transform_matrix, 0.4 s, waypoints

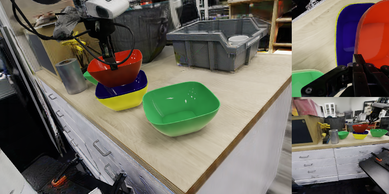R 400 -31 187, 23 20 -95, 77 56 31, 2. Camera -14 -418 356, 72 51 -48, 47 -86 -20
matrix: -0.596 0.768 0.233 0.400 0.803 0.563 0.198 -0.031 0.021 0.305 -0.952 0.187; gripper: 0.002

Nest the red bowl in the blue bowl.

matrix: -0.603 0.760 0.241 0.392 0.798 0.573 0.188 -0.036 0.005 0.305 -0.952 0.119; gripper: 0.000
